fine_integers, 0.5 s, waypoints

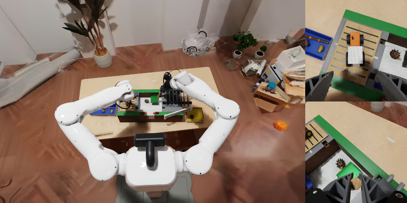R 559 -85 229, 37 50 -78, 68 -72 -14, 12. L 472 153 238, 35 11 -93, 28 -96 0, 62. Camera -173 -20 1273, 52 0 -86, -4 -100 -2
55918,-8514,22883,-24982,-9311,-7766,1197,47214,15336,23815,-30002,-4354,-5733,6172

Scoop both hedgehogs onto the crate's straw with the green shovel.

55918,-8521,21871,-25007,-9348,-7768,0,47204,15333,23812,-30005,-4353,-5726,6172
